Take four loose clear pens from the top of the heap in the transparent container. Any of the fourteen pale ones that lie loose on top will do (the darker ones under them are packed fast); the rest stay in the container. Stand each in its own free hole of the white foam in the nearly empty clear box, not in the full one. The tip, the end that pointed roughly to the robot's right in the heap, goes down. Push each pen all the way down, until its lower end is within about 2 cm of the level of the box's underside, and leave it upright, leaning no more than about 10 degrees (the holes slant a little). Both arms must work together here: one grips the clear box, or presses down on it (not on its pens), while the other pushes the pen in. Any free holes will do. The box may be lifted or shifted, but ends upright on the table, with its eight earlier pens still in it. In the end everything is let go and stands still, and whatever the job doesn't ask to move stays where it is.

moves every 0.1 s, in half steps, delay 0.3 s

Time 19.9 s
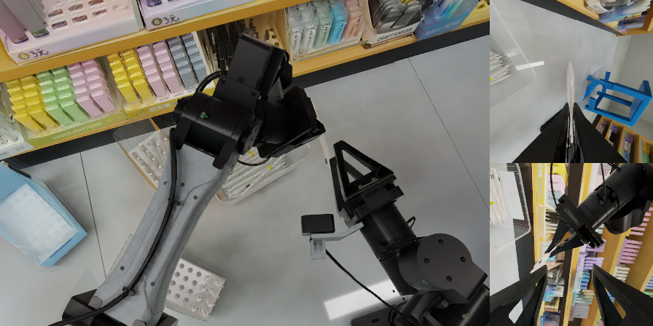C572 R534627297460502592491400498065 L529640313570569518566427517008

R499536502491502489500 L507472485500504492493
R501536502491502489500 L509474486500504494493
R501538502491502489500 L508478488500504494493
R503540503489502488500 L508480488498504493493
R503540503489502488500 L508482488498504493493
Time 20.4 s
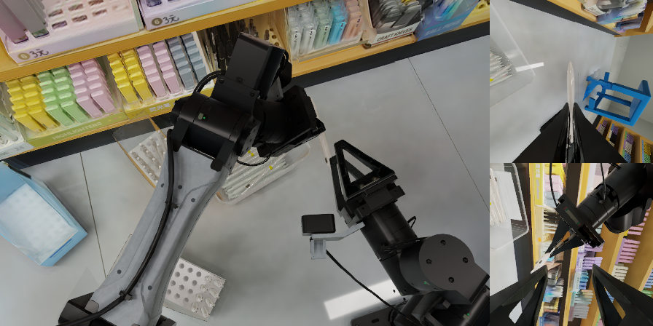C572 R533625297460500592492400497065 L529639313571568519566427516008

R501542502489502488500 L508482488498504493493
R499544502490502486500 L507484490497504495493
R501546502490502486500 L507488490497504495493
R503550503488502486500 L507490490497504495493
R503558503486502483500 L507500492495504496493
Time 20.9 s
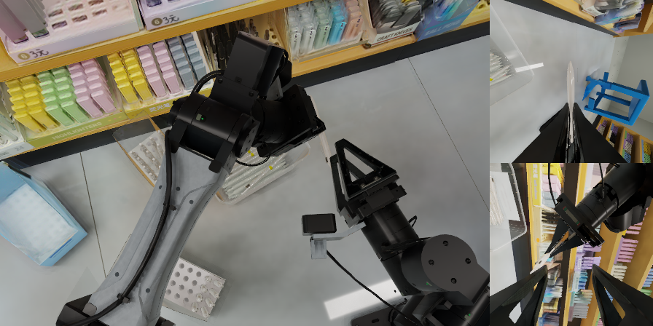C572 R533624297460499592494400497065 L529637313571568520566426516008

R501560502486502483500 L507502492495504496493
R501560502486502483500 L507502492497504497493
R501562502484502483500 L507502492
R501562502485502481500 L506502494
R501562502485502481500 L506502494
R501562502485502481500 L506502494
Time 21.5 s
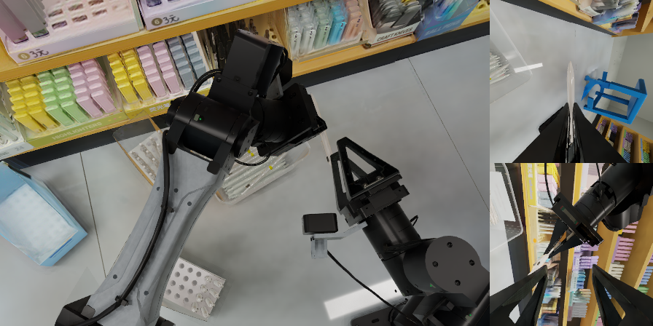C572 R533623297460497592495400495065 L529636313571567520565426515008

R503562503485502481500 L506502494
R503562503485502481500 L506502494
R501562502485502481500 L506502494
R501562502485502481500 L506502494
R501562502485502481500 L506502494
R503562503485502481500 L506502494
R501562502485502481500 L506502495
R501562502485502481500 L506500495
R501562502485502481500 L505500497
R503562503485502481500 L505500497
R501562502485502481500 L503500497
R504568499485502481500 L503500497
R507572498485502481500 L503500497
R509576497485502481500 L503500497
R512582495485502481500
R510586495483502480500
R507586496483502480500
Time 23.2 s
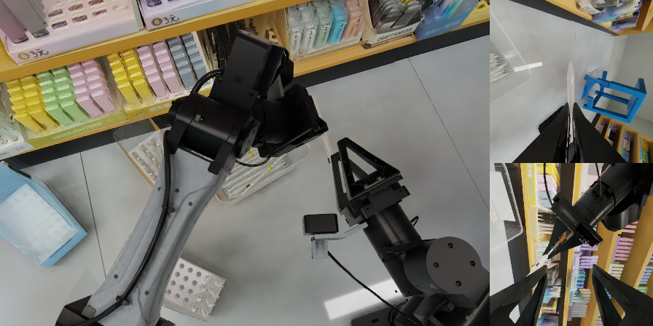C572 R534623297460497592496400494065 L530636312572567519565426515008

R504584499482502478500 L497498503
R504584501482502478500 L494498505
R504586501480502475500 L494498505
R504586501480502475500 L494498505
R504584501480502475500 L496496505
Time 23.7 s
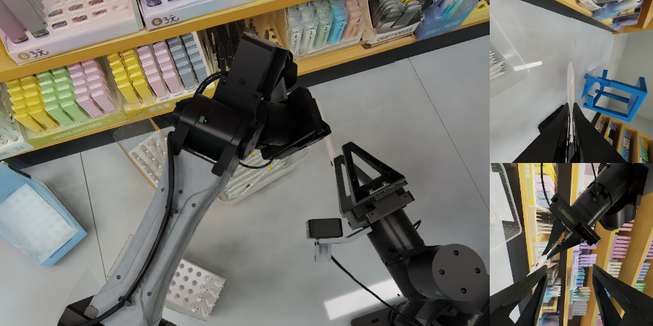C572 R535623296460494591498400493065 L530636311572567518565426515008

R504582501480502475500 L496496505
R504584501480502475500 L496496505
R504584501480502475500 L496496505
R503584503480502475500 L496496505
R503584503480502475500 L496496505
R503584503480502475500 L496496505
R503586503480504475500 L496498505
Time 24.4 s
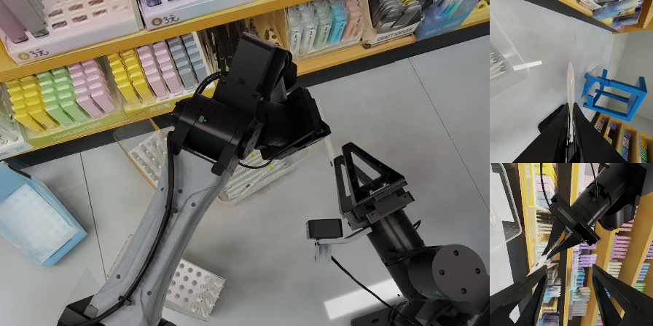C572 R535623296460494591498400493065 L530636311573567517565426515008

R503586503480504475500 L496498505
R503586503480504475500 L498498506
R505586504478504475500 L499498504
R507586504478504475500 L499498504
R507588504478504475500 L499498504
R505586504478504475500 L499498504
R503586503478504475500 L499498504
R503586503478504475500 L499498504
R505586504478504475500 L499498504
R500500500500500500500 L499498504
L499498504
L499500504
R500512500 L497508503
R500516500 L497512503
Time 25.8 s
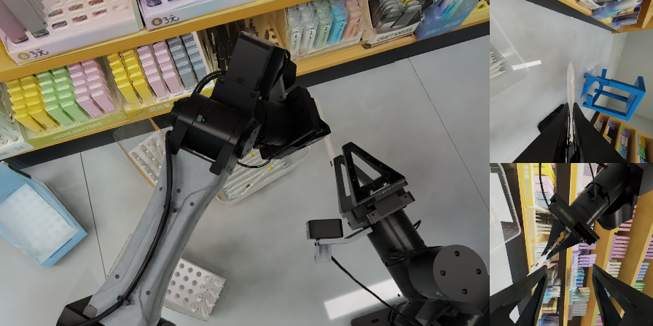C572 R535621295460492591499400491065 L530635311574565517564424515008

R498516499 L497512503
R516510509 L497512503
R534504519 L497512503
R539514522494500492500 L499512502
R533530521489500488500 L496514499
R504518507495494490500 L491530508499496510493
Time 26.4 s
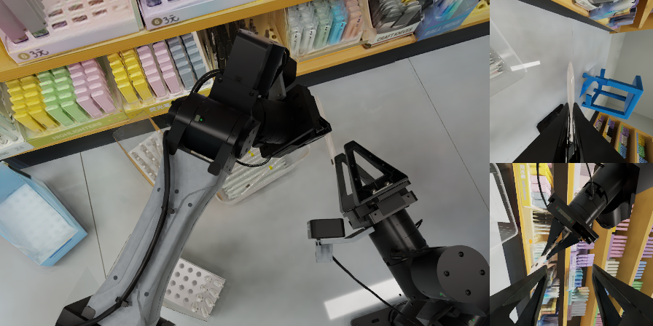C572 R536621296459492591500400491065 L530634311574565518563424514008

R484490499504490495500 L490556520495492515493
R479470500511492499500 L490568524495492517493
R474456496516494503500 L491564522495494515493
R472442496520496508500 L494558521494494513493
R472436496524498511500 L495548515495496509493
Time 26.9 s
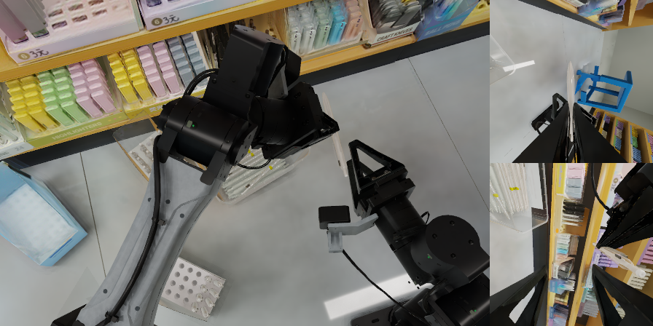C572 R541639301464519591482402513065 L531628309577561517560421512008

R473424498527498515500 L499530510498498506493
R470414497530494520500 L503514505
R468408496530494524500 L508498502
R464408495530492524500 L508488500
R458408493530490526500 L507484498
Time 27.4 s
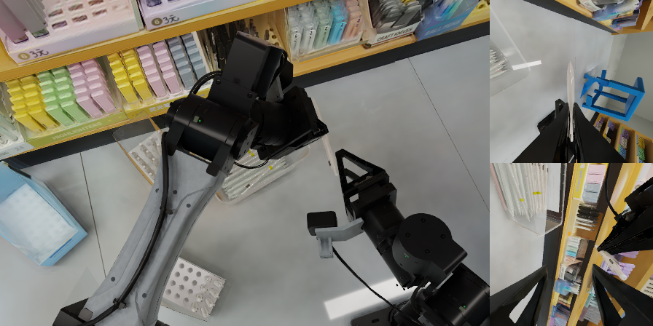C572 R540645299467526591474405518065 L529637311572567517565426517008

R456410493527488527500 L507484498
R456410493527486527500 L507484498
R456410493527482527500 L507484498
R456410493527480529500 L509484497
R454410492527480529500 L507484496
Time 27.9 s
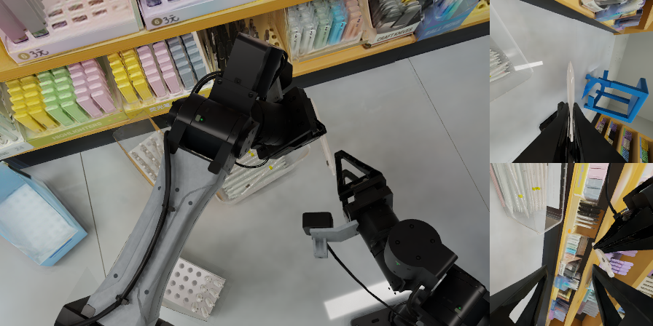C572 R540644299473525593473405517065 L529637311572568518566426516008

R454410492527480529500 L507484498
R456410493527480529500 L507484498
R456412493525478528500 L507486498
R456412493525478528500 L507486498
R456414493525478528500 L507486498
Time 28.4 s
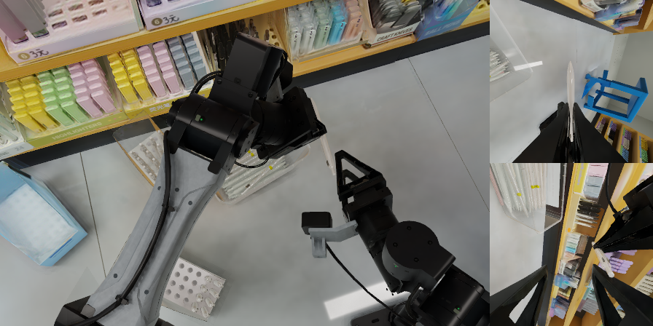C572 R540644299474524593474405517065 L529637311572567517565426516008

R456414493525478528500 L507486498
R456414493525478528500 L507486498
R456414493525478528500 L507486498
R456416493525478528500 L507486498
R456416493523478526500 L507488498
R456416493523478526500 L507488498
R456416493523478526500 L507488498
R456416493523478526500 L507488498
R456416493523478526500 L507488498
R456418493523478526500 L507488498
R456418493523478526500 L507488498
R456418493523478526500 L505488497
R456418493523478526500 L505488497
R456418493523478526500 L507488498
R458418493523478526500 L505488497
R500500500500500500500 L505488497
L505488497
L505488497
R498496499 L505488497
R496496499 L505488497
R496496499 L505490497
R523496513 L503490497
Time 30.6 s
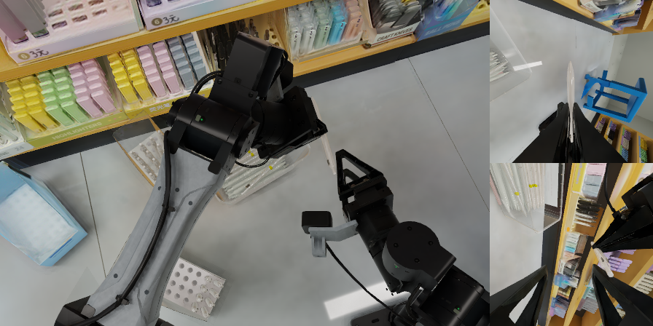C572 R540644299474523594474405517065 L529637312572567518565426516008

R547496525 L503490497
R547498525 L503490497
R530468518512496510500 L489500496
R511432512521494519500 L471510506498496508493
R509396513533500529500 L471516506497496510493
R512370514539506535500 L471516506497496510493
R510378514539508531500 L476514503499496510493
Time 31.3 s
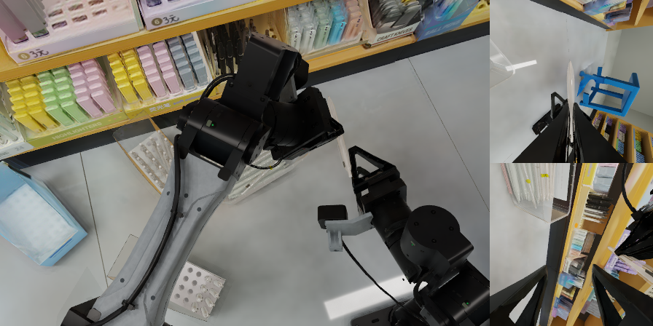C572 R545647301470529591472406521065 L535633310577562516561422513008

R512392514534510527500 L485510502500498508493
R516408515529512521500 L494506500
R519416514528512519500
R519418514526514518500 L501506502
R521420515526514518500 L501512502
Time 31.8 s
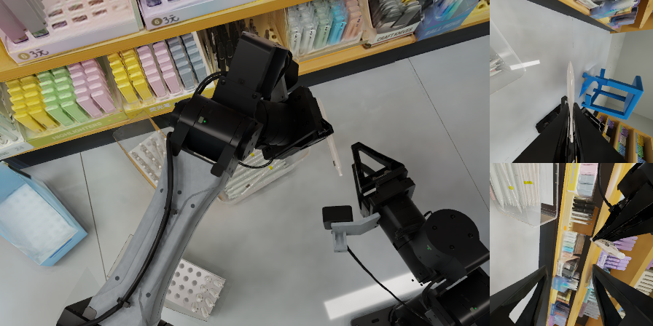C572 R545641301466521592479403514065 L531635310574566517564424515008

R519428514522512517500 L501512502
R515444511519510512500 L504510501
R510464507512508508500 L504510501
R503482503507504504500 L504510501
R502492501 L504510501
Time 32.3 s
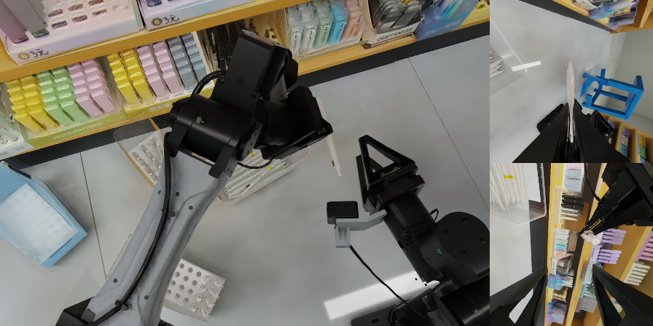C572 R546633302468511594486401507065 L530634310573566518564425514008

L503510503
L503510503
R498504499 L502510501
R498504499 L502508501
R498504499 L502506501
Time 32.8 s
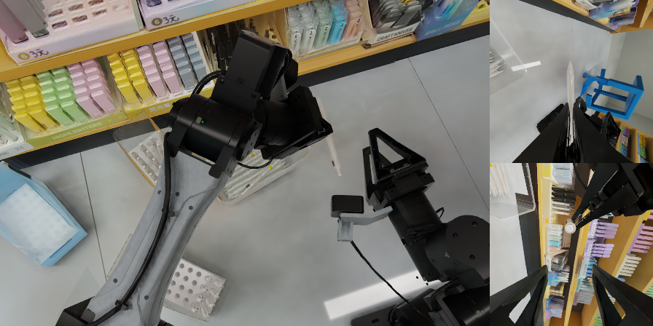C572 R548631303471507595488401503065 L530634310573566517564425514008

R498504499 L502506501
R498504499 L502504501
R498504499 L502504501
R498504499
R498504499
R498504499
hold
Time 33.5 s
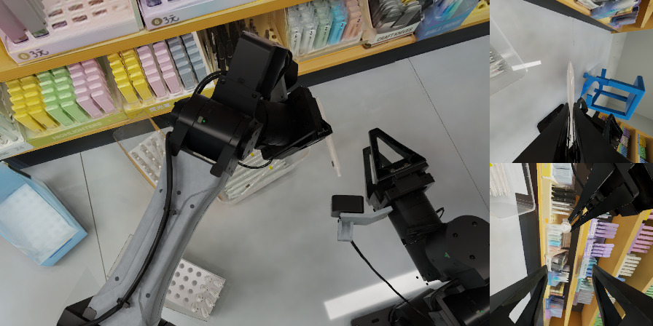C572 R548631303471507595488401503065 L531635310573566517564425515008

R481506492499496498500
R463506484499492498500
R467506486499494498500
R474508490499498498500
R480508496499502498500
R475508494
R484504497500502500500
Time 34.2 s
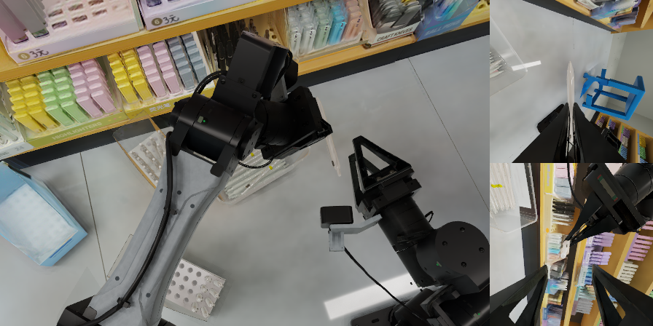C572 R541631300464507593487401503065 L531635311573566517564425515008

R492500500
R496498501501504502500
R490500499
R486502498500502500500
R486502498
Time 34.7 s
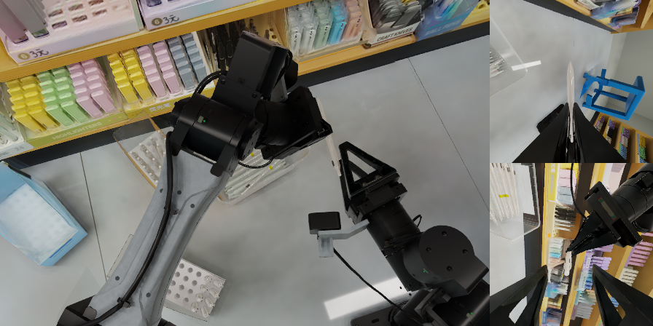C572 R537632298462508592486401503065 L531635311573566517564425515008

R488500498500502500500
R494498500
R499494504
R501494504
R501494504
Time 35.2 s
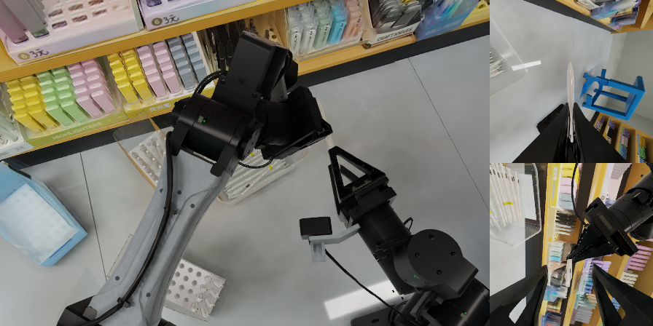C572 R533633297460510591484401503065 L531635311573566517564425515008

R501494502
R501494502
R501494502
R501496502
hold
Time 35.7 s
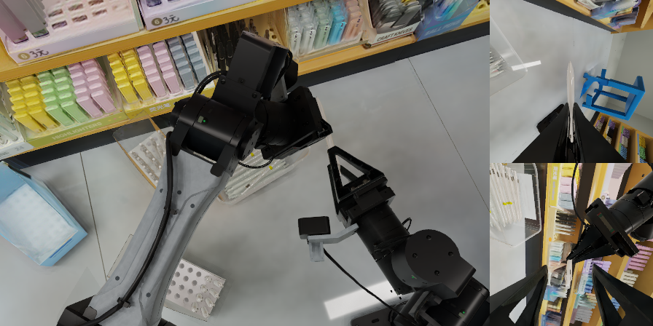C572 R533633297461509591485401503065 L531635311573566517564425515008

hold
hold
hold
hold
hold
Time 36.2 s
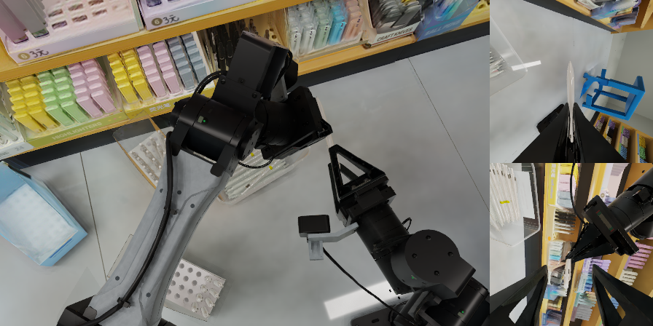C572 R534632298462509592485401503065 L531635311573566517564425515008

R500506500500498500460
R498510499500498500460
R498510499500498500460
R498512499498498499475
R498512499498498499485
R498506499500498500494 L498504501
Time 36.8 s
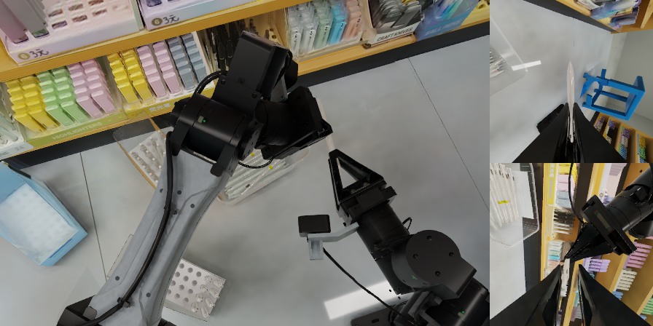C572 R534632298462508592486401503016 L531635311574566517564425515008

R498506499500498500494 L498504501
R496506499500498500494
R498506499
R498506499
R498506499
R498504499
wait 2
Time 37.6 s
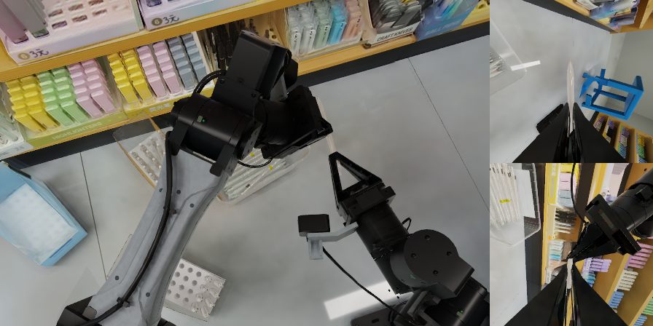C572 R534633298462509592485401503008 L531635311574565517564424515008

hold
L498498499500500500540
L496498499500500500540
L482484499500500500540
R504504501 L467470498501500498540
R487498496494496498494 L440468498497494503540
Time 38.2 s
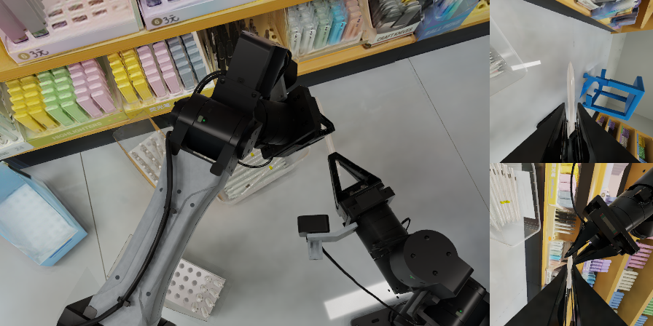C572 R533633298461508592486401503008 L530636311573566517564425516049

R471490493488490498494 L416468501494490505527
R465486491488488498494 L421474499494490506510
R448470484482484499494 L423480493493488508500
R436466476477480499494 L424484487493484510500
R434470476474478496494 L429486485491484510500
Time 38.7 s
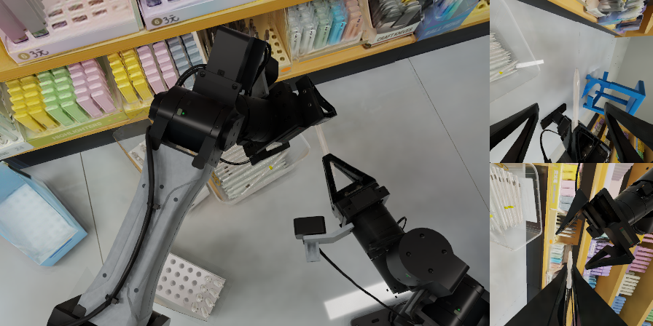C572 R530633297458512590484401506008 L520636312569570517566429523097

R433478471470478495494 L418484481490482512500
R433486465467476492494 L412476481492480512500
R440492463469478491494 L420474475493482510500
R443490460467478490494 L419476471490480512500
R445496456466480489494 L416480468490480514500
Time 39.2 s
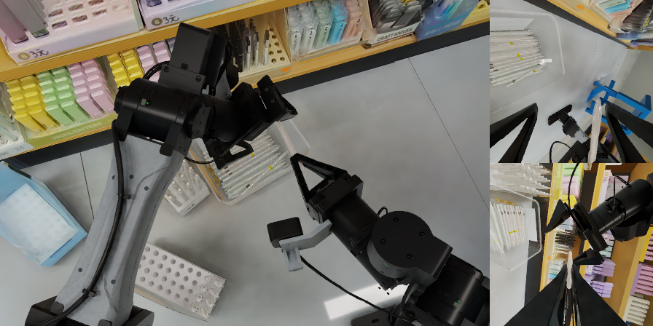C572 R515627294446525580480403517008 L506642313561578516569438537097

R448498457468482488494 L423482470490480512500
R450502451466480488494 L418484467488480511500
R455504449465480485494 L416486462486478512500
R458504452467482486494 L422484461488480511500
R460506446465482485494 L419486456486478512500
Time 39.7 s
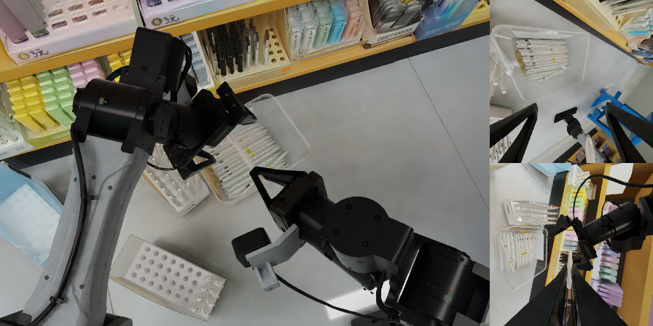C572 R502623288436540566473408530008 L491645310551585515570449550097

R463510443462482482494 L418488452486478512500
R466512446464484483494 L425488452486480510500
R471512443464484481494 L424490447486480512500
R475518438463484478494 L423492445486480512500
R479516439465486479494 L431490445486480510500
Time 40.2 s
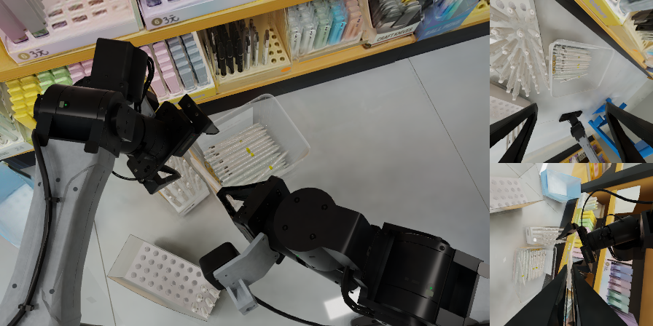C572 R490622280432555549463417542008 L475649305541590510567462564097

R481516438463486478494 L428492440484480510500
R486518435461488478494 L429492438484480512500
R489518440463488478494 L435494438484482510500
R494520438461488476494 L434496434484482510500
R497522434460488473494 L434498428483480509500
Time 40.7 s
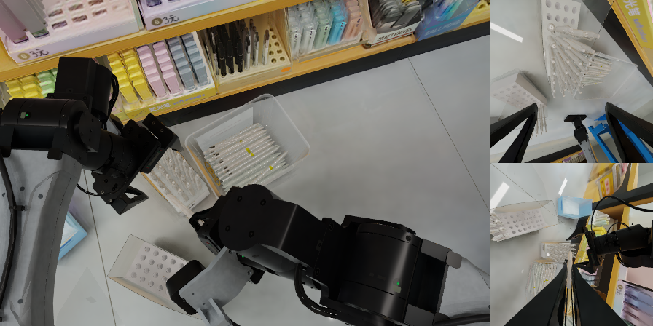C572 R482623272434569531452430553008 L461654297534594504562475574097

R498518437462490474494 L441494432484482510500
R502520434460490473494 L443496428484482510500
R507520435460492473494 L447496427484484510500
R510518438462492474494 L449498426483484507500
R515516450472494477494 L464490445489488507500
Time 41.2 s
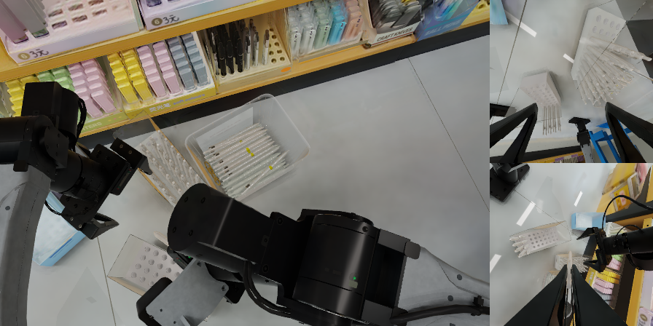C572 R477625263440579512442446561008 L448658288527596496555488582097

R518514455475494478494 L474488448490490505500
R519514460477496480494 L482488450493492504500
R516512461479496481494 L480488448491492503500
R516512463479496481494 L481486452493492502500
R516510467482496484494 L484484457495492503500
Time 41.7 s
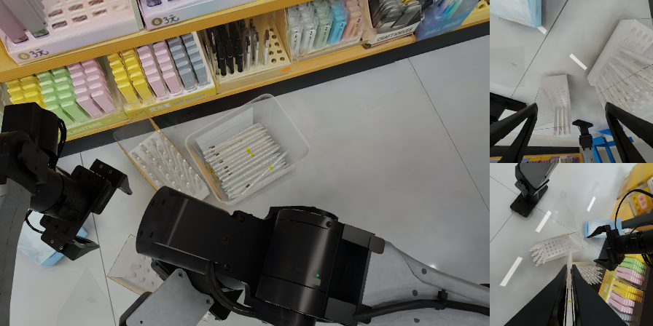C572 R475626256446584498436461566008 L441662280524596489550497586097

R516510469484496485494 L488484459495494503500
R517510472484496485494 L491482462495494503500
R515508473486496485494 L490484464496494501500
R515508473486498485494 L490484464496494501500
R516508476488498486494 L492482464496494501500
